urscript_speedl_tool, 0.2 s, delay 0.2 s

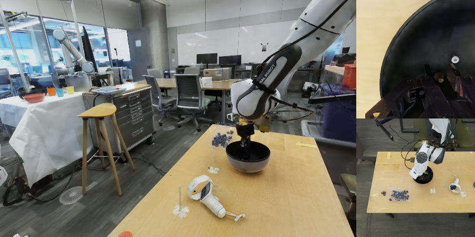R 288 437 682, 12 99 -7, -49 0 -87, 26. Camera 469, -2 33 94, 100 5 0

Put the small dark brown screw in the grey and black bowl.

speedl(in_tool([0.002, -0.001, -0.239, 0.00, 0.01, 0.01]), a=5)
rq_move(103)
